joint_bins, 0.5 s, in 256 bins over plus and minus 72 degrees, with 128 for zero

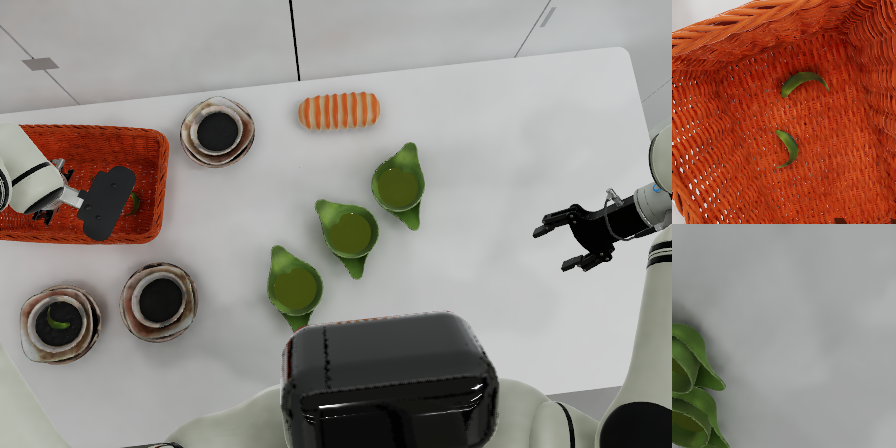R joints 70 77 -100 58 -107 -99 -213, 219 -319 177, -16 60 -79, -74 -59 -30, 59. L joints -80 -63 29 -82 86 -27 61, 380 413 128, 20 30 -93, -89 45 -4, 30. Camera 98 12 1032, 21 -2 -98, -10 -99 0

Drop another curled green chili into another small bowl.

128 128 128 128 128 128 128 255 133 102 124 162 122 118 137 129
